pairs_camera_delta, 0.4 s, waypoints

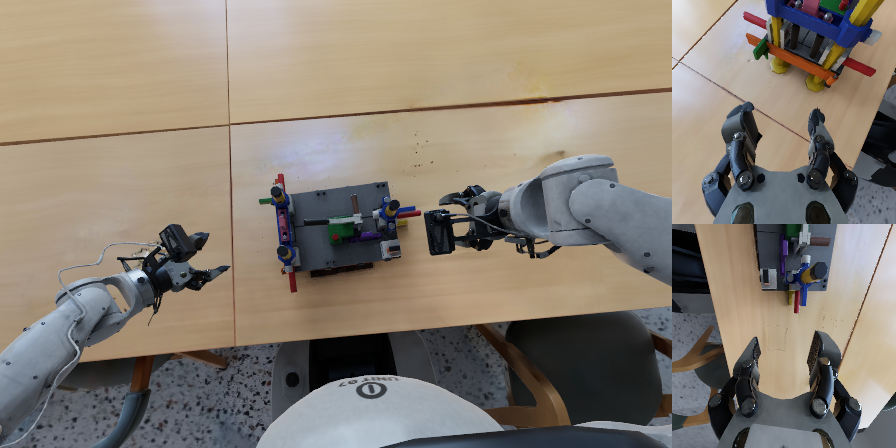R 217 -5 652, -35 10 93, -15 -99 5, 69. L -267 66 770, 66 -36 66, 60 77 -18, 69. Camera 909, 0 -21 -98

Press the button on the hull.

R: position x=+27 y=-9 z=+0 rotation rx=+0.2 ry=+0.4 rz=+0.2 grip=+1 | L: rotation rx=+0.3 ry=+0.3 rz=-0.1 grip=+1
